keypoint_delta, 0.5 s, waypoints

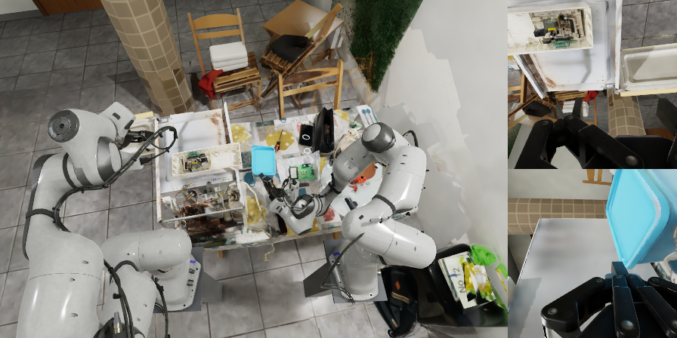R 19 1178 589, -53 12 84, 7 99 -10, 1. L -400 737 507, 0 87 49, -100 3 -6, 88. Camera 1330, -2 88 47, 100 2 0

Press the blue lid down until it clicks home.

R532450558455571443465559443 L500500500496500500504500500
